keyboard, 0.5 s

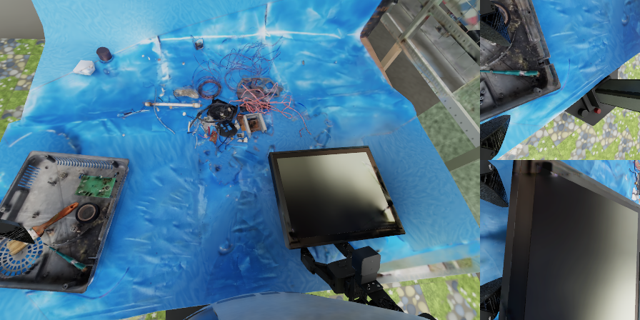R 305 671 33, -13 74 66, 98 -1 21, 92. L -437 543 -30, 48 85 -21, -41 0 -91, 92. Camera 679, 8 91 41, 100 -9 0

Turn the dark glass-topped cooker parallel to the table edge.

R> a21 w13 e3 L> x1
